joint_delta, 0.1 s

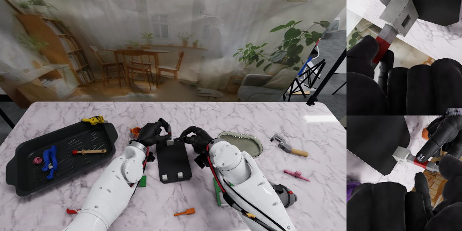R joints -82 -76 69 -88 -14 25 11, 522 -45 117, 22 97 -13, -76 26 59, 29, tips -20 -129 187, -4 -170 196, -24 -135 99, -2 -129 88, 10 -129 84. L joints 70 -91 -74 -49 55 -17 16, 578 3 79, 20 -95 -24, 98 21 -2, 12, tips -8 146 194, 2 158 182, -23 135 90, -9 132 79, 7 126 76. Camera 96 -11 705, 68 0 -73, 0 -100 1

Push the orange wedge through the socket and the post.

R462561478434466468510499 L500500500500500500500488t499500500i500501500
